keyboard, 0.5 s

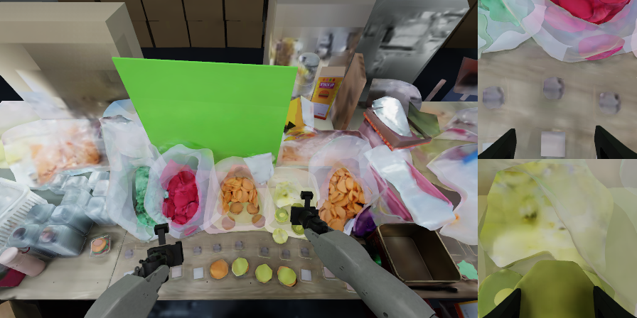R 263 865 413, -2 70 71, 100 4 -1, 53. L -246 809 226, -12 87 48, 98 2 21, 59. Base. Camera 943, 0 78 63, 100 0 0

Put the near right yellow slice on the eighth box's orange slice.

R> a101 f2 s75 k1 q16 l1 x3 L> x1
